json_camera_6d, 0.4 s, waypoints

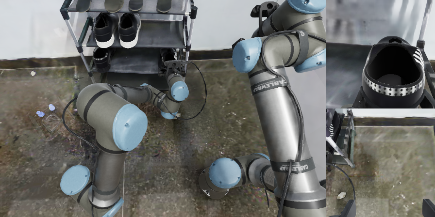R 326 -219 724, -3 9 100, 100 -7 3, 88. L 35 -237 1047, -12 -56 82, 99 -11 7, 73. Camera 993, 0 -55 -84
{"right": {"position": [0.326, -0.219, 0.724], "rotation": [-0.074, -0.993, 0.090, 0.997, -0.071, 0.032], "gripper": 0.088}, "left": {"position": [0.035, -0.237, 1.047], "rotation": [-0.051, -0.820, -0.570, 0.992, -0.107, 0.066], "gripper": 0.073}}

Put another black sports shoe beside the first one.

{"right": {"position": [0.326, -0.219, 0.724], "rotation": [-0.074, -0.993, 0.090, 0.997, -0.071, 0.032], "gripper": 0.088}, "left": {"position": [0.035, -0.244, 1.037], "rotation": [-0.053, -0.817, -0.574, 0.992, -0.109, 0.063], "gripper": 0.033}}
